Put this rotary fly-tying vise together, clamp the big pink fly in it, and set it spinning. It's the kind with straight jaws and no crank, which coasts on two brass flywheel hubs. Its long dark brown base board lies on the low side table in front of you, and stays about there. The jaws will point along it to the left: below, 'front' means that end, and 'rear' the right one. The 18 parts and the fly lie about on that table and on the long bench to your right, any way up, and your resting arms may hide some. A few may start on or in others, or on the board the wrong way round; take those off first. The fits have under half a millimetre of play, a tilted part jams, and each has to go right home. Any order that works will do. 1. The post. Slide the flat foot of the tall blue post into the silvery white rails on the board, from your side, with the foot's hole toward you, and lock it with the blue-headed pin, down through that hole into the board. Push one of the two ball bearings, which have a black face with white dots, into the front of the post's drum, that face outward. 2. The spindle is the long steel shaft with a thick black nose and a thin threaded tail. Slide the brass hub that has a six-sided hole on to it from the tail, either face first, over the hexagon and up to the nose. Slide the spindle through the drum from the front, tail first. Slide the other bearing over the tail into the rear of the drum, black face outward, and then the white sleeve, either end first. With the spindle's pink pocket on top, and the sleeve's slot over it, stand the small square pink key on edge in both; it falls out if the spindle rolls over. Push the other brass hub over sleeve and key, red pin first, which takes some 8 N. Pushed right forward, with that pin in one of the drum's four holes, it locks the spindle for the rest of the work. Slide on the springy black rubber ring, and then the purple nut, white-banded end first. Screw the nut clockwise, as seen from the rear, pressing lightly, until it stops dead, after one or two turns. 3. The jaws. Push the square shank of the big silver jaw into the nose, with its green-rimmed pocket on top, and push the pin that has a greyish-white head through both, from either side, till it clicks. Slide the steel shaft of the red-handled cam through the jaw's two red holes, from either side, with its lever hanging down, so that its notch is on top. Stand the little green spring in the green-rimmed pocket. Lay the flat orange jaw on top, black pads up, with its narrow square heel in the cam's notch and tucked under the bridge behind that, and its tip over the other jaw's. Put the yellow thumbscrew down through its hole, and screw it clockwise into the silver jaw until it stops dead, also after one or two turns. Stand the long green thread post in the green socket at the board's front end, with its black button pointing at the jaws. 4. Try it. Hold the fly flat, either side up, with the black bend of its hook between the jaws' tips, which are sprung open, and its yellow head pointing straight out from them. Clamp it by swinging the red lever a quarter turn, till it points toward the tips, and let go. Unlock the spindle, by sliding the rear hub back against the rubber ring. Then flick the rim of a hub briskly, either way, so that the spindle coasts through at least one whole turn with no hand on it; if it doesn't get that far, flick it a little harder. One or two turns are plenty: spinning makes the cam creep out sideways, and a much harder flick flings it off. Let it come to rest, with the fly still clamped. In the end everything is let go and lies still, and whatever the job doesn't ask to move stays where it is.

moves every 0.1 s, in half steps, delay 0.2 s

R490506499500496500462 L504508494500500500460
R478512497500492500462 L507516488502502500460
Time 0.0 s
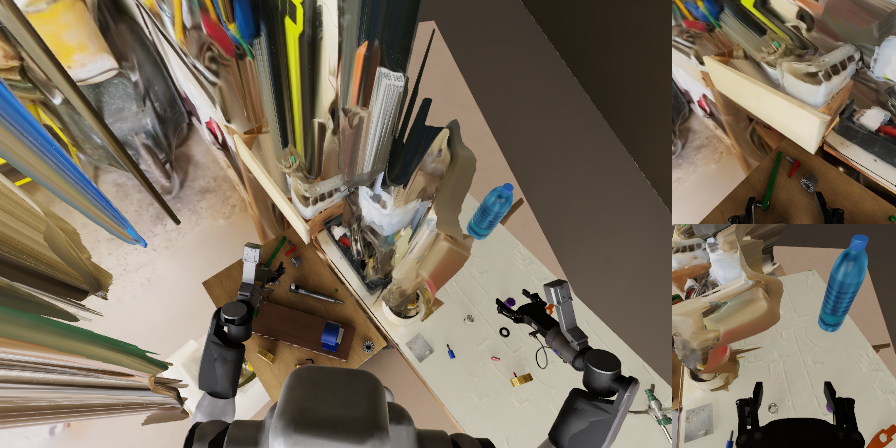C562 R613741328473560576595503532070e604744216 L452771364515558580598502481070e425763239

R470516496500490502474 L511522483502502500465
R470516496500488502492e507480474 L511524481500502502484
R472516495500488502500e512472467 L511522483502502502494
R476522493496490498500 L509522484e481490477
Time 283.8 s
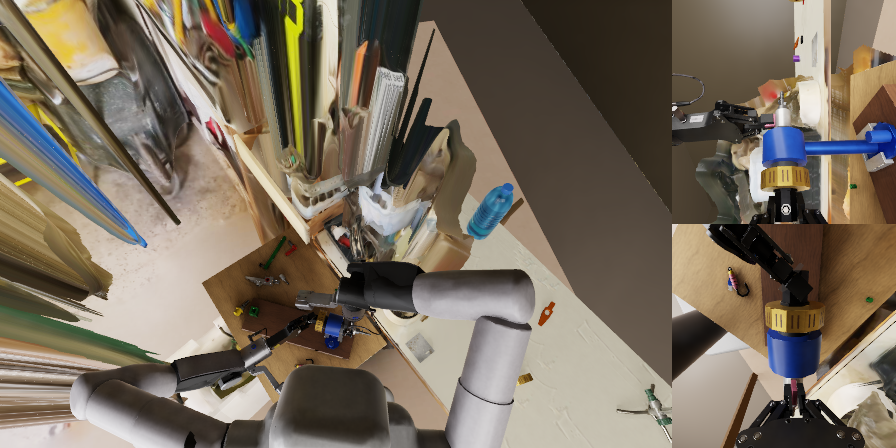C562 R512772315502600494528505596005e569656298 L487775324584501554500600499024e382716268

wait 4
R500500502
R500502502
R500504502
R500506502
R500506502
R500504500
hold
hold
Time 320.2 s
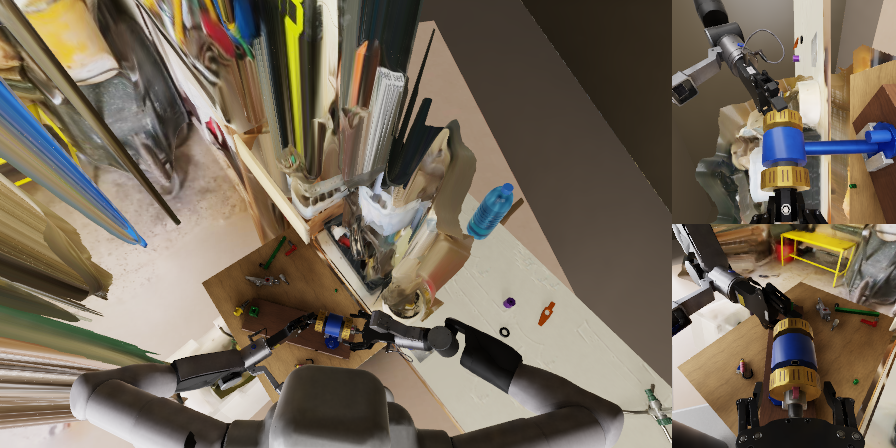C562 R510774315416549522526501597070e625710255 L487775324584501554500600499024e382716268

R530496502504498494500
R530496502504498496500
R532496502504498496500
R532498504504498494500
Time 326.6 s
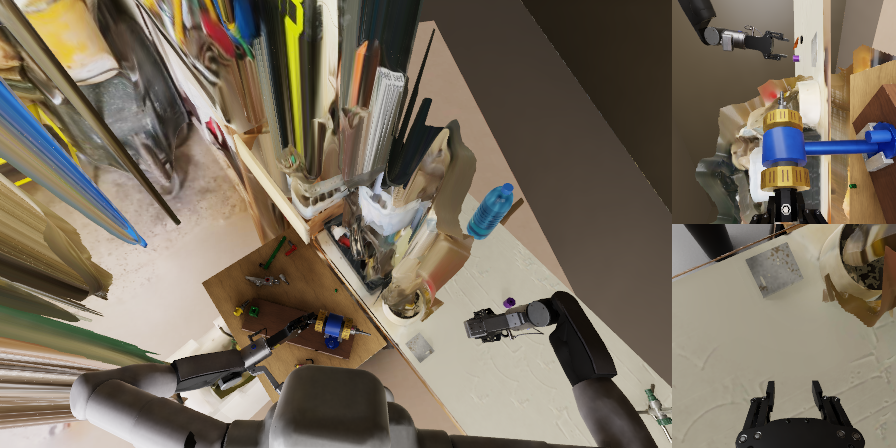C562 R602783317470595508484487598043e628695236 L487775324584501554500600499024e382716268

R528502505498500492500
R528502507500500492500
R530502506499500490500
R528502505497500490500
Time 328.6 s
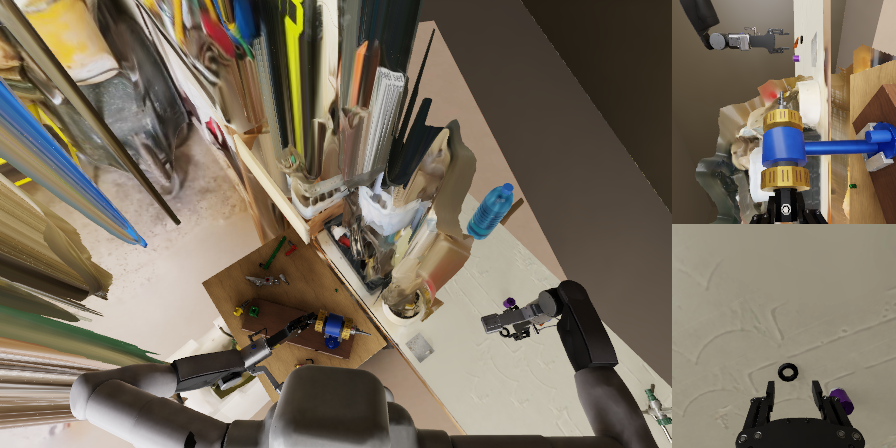C562 R627786318496600500482499598043e628697241 L487775324584501554500600499024e382716268

R506510500498500498500
R506510500
R504510500
R506510498500500498500
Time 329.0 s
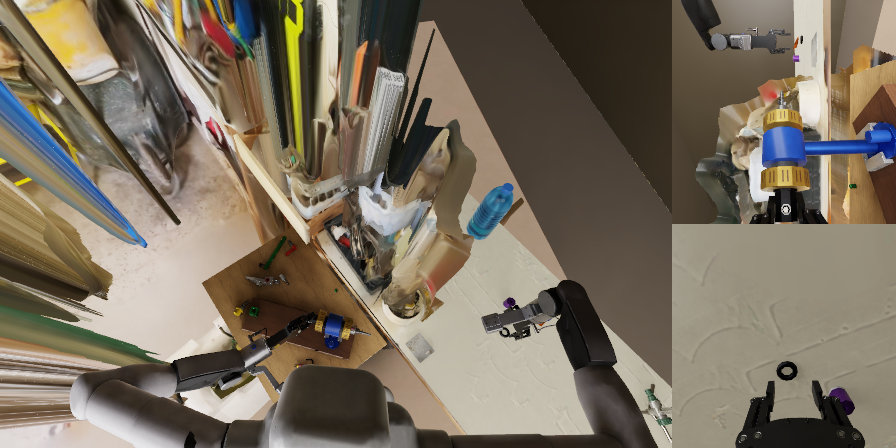C562 R628787319496600500482499598043e628698242 L487775324584501554500600499024e382716268

R506510500
R504510498498500498500
R506510500
R504510500498500498500
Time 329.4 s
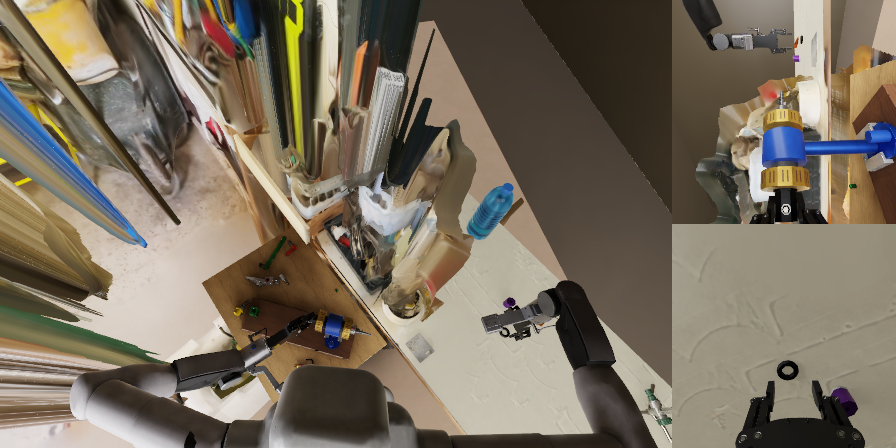C562 R629788319498600500482499598043e628698243 L487775324584501554500600499024e382716268

R506510498
R504508498
R502506500
R500504500
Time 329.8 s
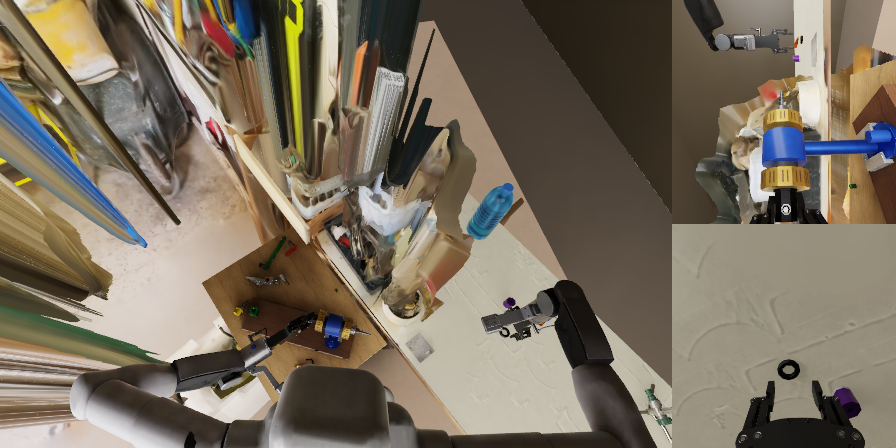C562 R630790319499600499482500598043e628698243 L487775324584501554500600499024e382716268

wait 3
R500510498500500498500
R500516496
R496518494500500498500
R496516494
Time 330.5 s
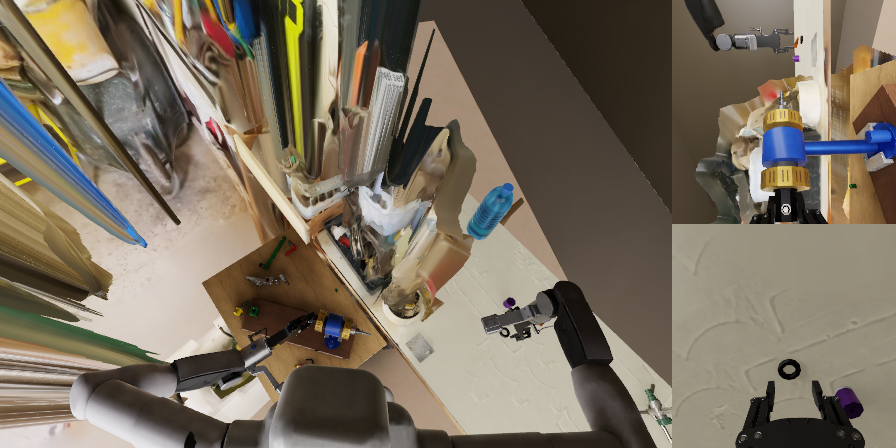C562 R630791319499600499483500598043e628699244 L487775324584501554500600499024e382716268

R496516496
R498514496
R498512496500502498500
R500508498
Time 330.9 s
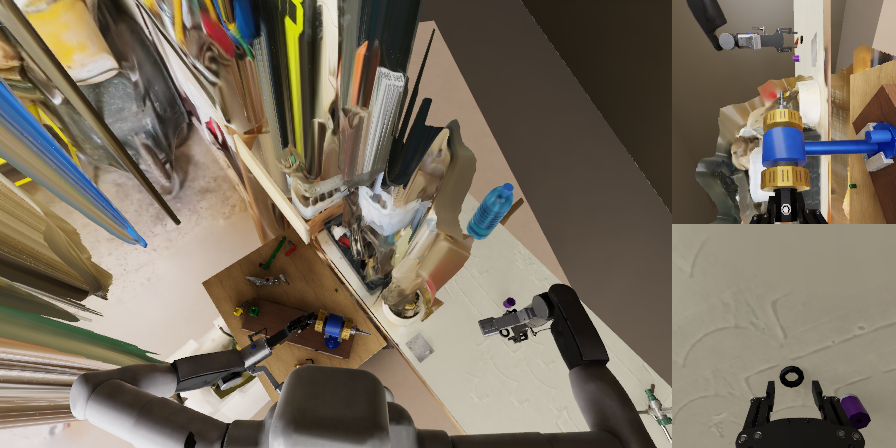C562 R630794318500600500483500598043e628699244 L487775324584501554500600499024e382716268

R498508498
R500508498
R500510498
R500510500
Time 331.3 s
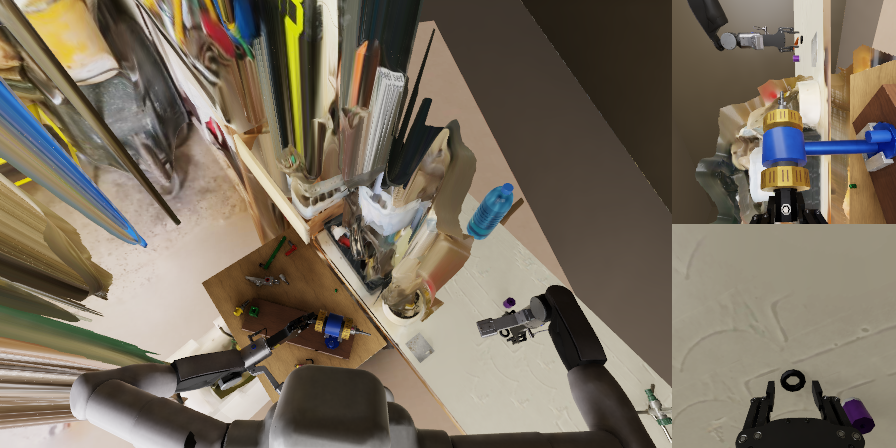C562 R630796318501600500483500599043e628699244 L487775324584501554500600499024e382716268

R500508500
R500508500
R500508500
R500510500
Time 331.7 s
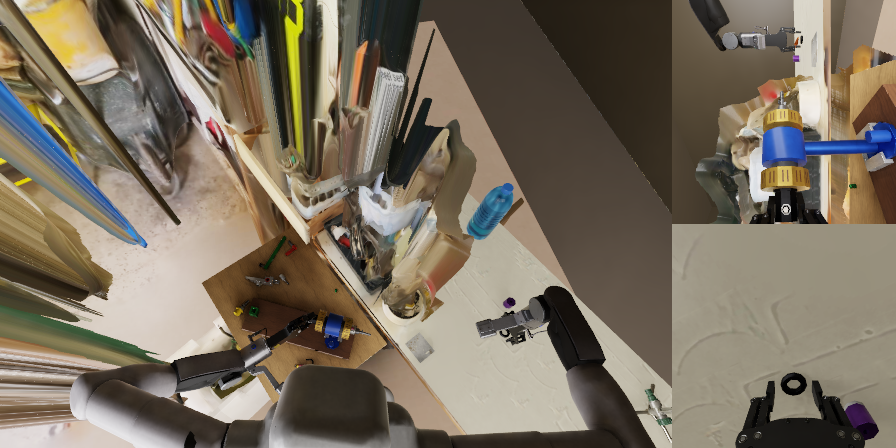C562 R630797318501600500483500599043e628699244 L487775324584501554500600499024e382716268

R500508500
R500508498
R500508500
R500510500
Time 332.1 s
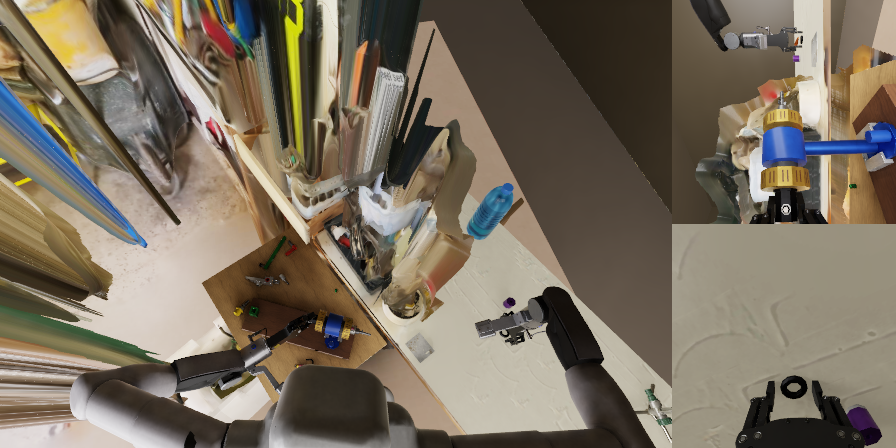C562 R630799318501600500483500599043e628700245 L487775324584501554500600499024e382716268

R500508500
R500506498
R500504496
R500502496
R500504496
R500504498
R500504498
R500504496
R500504496
R500504496
R500504496
R500504496
R500504496
R500504496
R500500496500500500494
R498496496500498500494
R498496496498498500493
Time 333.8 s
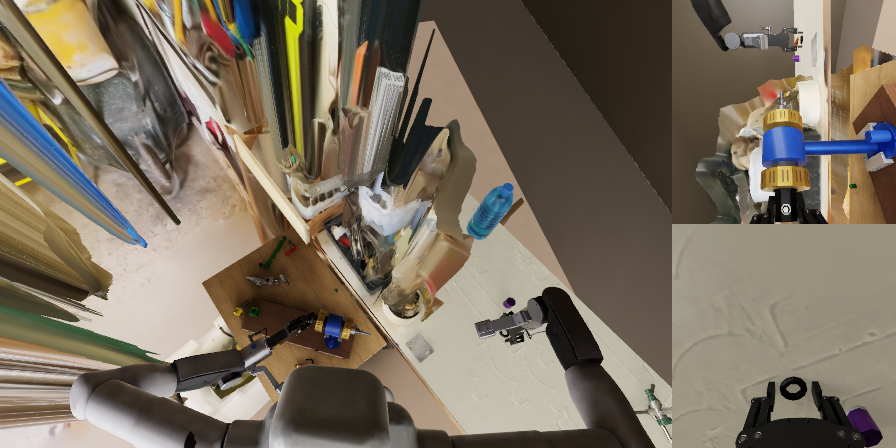C562 R630799318501600500483500599041e628700245 L487775324584501554500600499024e382716268

hold
R500498502500500500465
R500498504502500500467
R500498504502500500470
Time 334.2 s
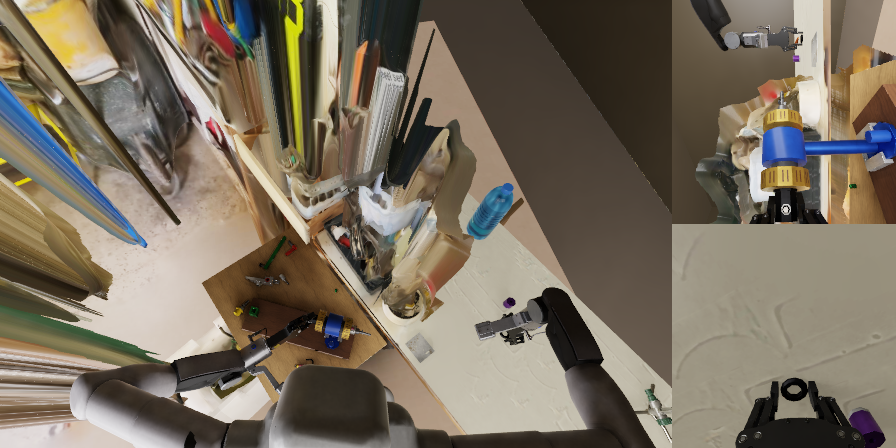C562 R629799317501600499483501598032e628700244 L487775324584501554500600499024e382716268

R500498502500500500470
R500498500500500500470
hold
hold
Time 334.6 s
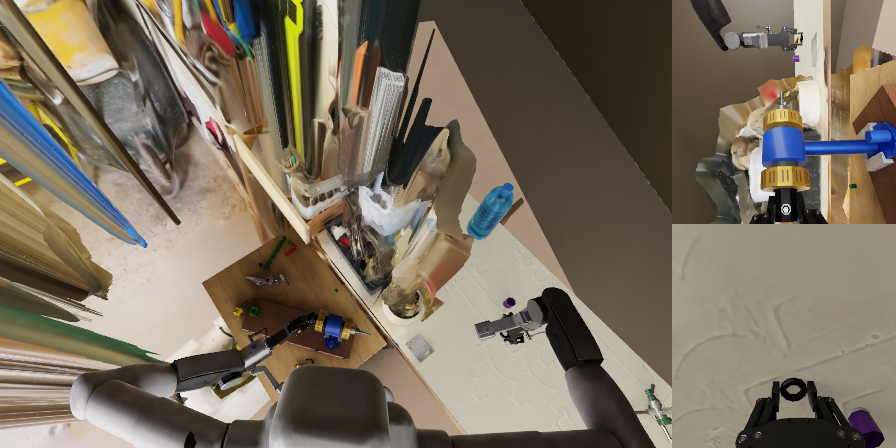C562 R629799317501600499482501598031e628700244 L487775324584501554500600499024e382716268

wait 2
R500488502
R498476500
R498468500
R498468500500502502490
R498468500
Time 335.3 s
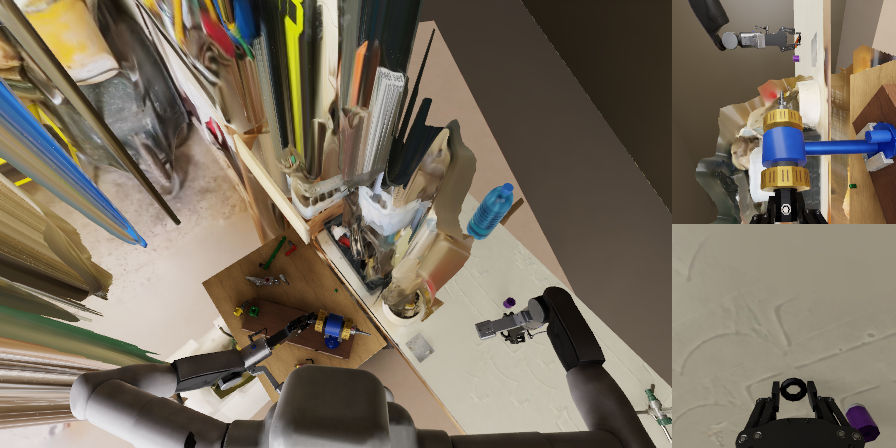C562 R629796317501600499482501598031e628699244 L487775324584501554500600499024e382716268

R498478502
R490484497502502506490
R479486489501502510490
R479486487501502510490
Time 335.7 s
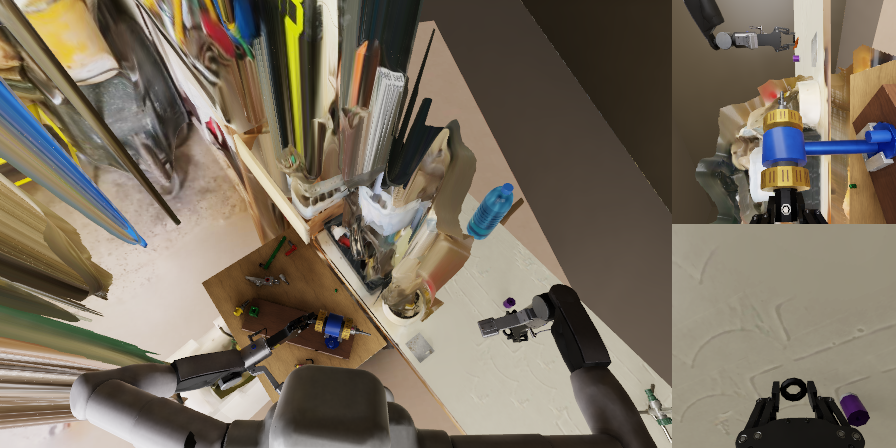C562 R628791317499600499483501599031e628698242 L487775324584501554500600499024e382716268

R477486487501502510490
R479486487501502510490
R479486487501502512490
R483488489501502510490
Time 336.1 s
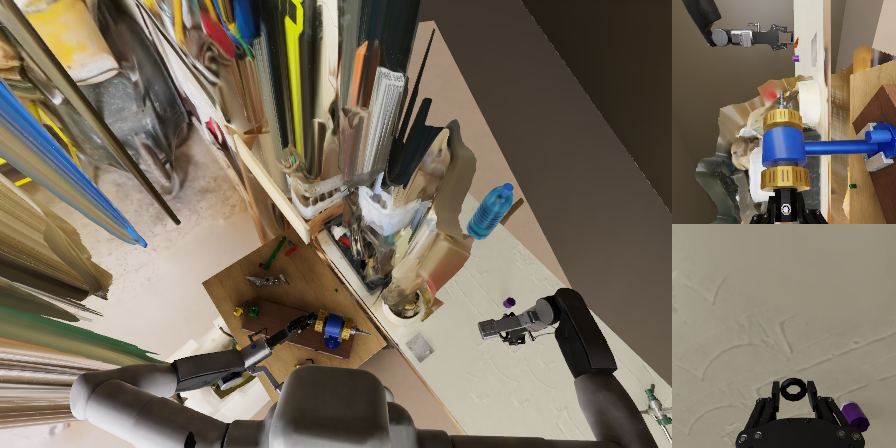C562 R623789314491600500485499599031e629696239 L487775324584501554500600499024e382716268

R483490487500502508490
R479490487501502510490
R477490485501504512490
R477490485501504512490
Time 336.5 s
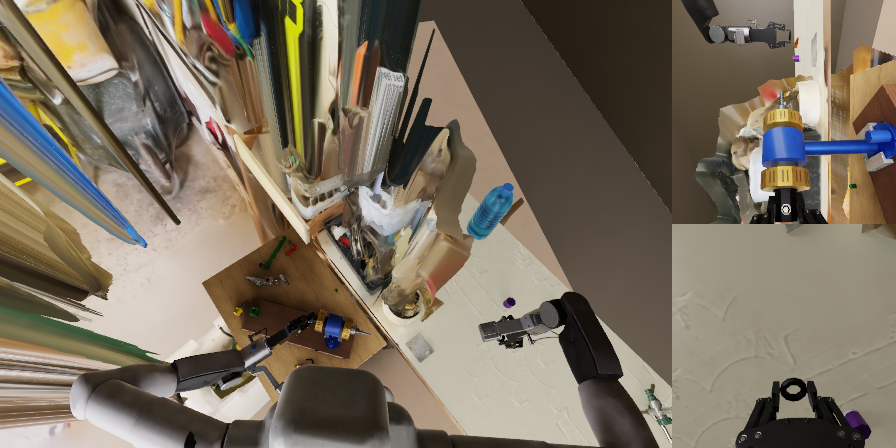C562 R619787312484599500486498599031e628695236 L487775324584501554500600499024e382716268

R477492483501502510490
R477492483501502510490
R481494485499502510490
R481496485499502510490
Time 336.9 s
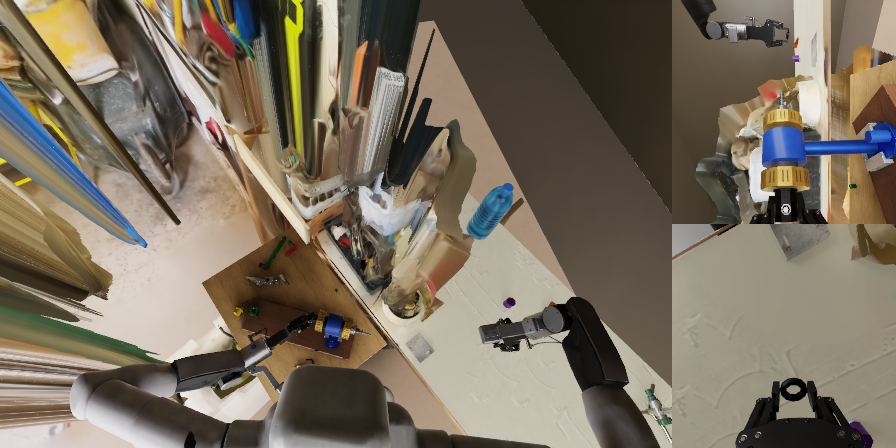C562 R614784309476597502489495599031e628693233 L487775324584501554500600499024e382716268

R479494483499502510490
R477494481501502512490
R475494483501502512490
R475494483499504512490
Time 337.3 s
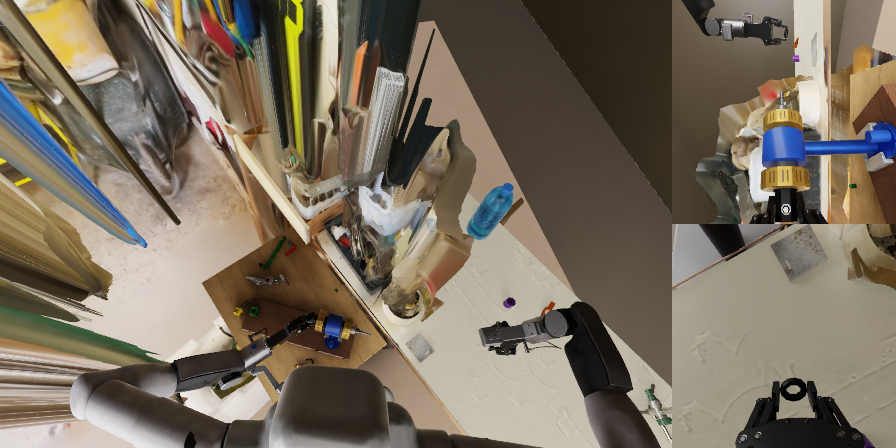C562 R609782307468595503491494599031e628692230 L487775324584501554500600499024e382716268

R475494483499504512490
R485496487498502508490
R483496487498502508490
R475496487501502512490
